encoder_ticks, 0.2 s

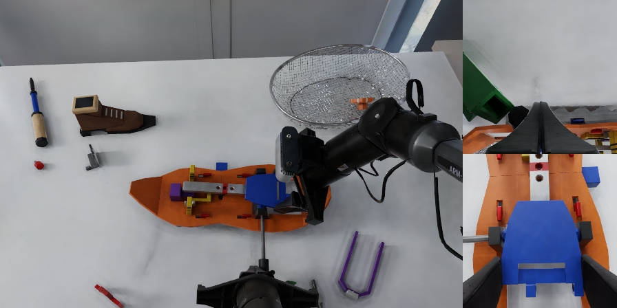R joints 12 121 -78 45 52 -104, 397 -104 62, 6 56 -83, 100 -8 2, 66. L joints -74 119 -68 59 44 64, 256 -47 43, 64 -1 -77, 6 100 3, 0. Camera 83 -6 643, 56 -2 -83, -3 -100 0
2182,3422,1159,2556,2641,864,66,1202,3402,1280,2724,2547,2775,0

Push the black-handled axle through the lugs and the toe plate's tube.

2184,3427,1159,2559,2649,863,25,1223,3407,1253,2728,2531,2786,0
